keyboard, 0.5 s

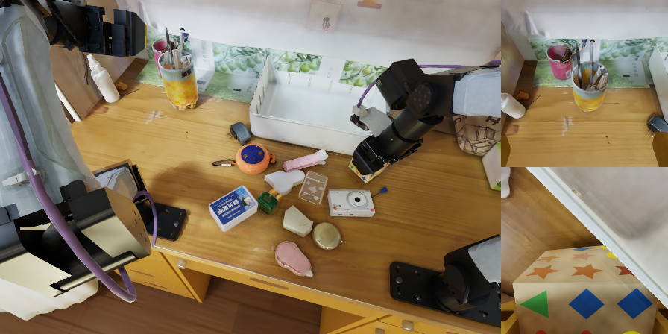R 279 507 375, -9 98 17, 88 -1 48, 57. L -233 258 461, 19 55 82, 98 0 -22, 93. Camera 560, 1 82 58, 100 -1 0

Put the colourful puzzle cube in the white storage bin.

R> r2 w20 k7 q16 l2 x40
